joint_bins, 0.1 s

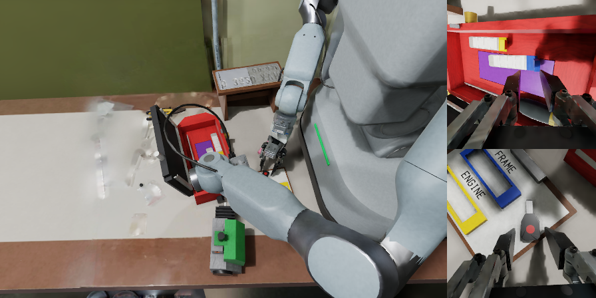R joints -65 53 -36 95 17 -31 4, 187 -16 21, 24 41 -88, 87 -50 0, 39. L joints 26 -57 46 -79 46 -29 38, 373 -8 94, -3 -51 -86, -24 84 -49, 25. Camera 379 439 911, -3 -54 -84, -100 8 -1

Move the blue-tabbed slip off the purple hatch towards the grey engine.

128 128 128 128 128 128 128 101 128 128 128 128 128 128 128 59
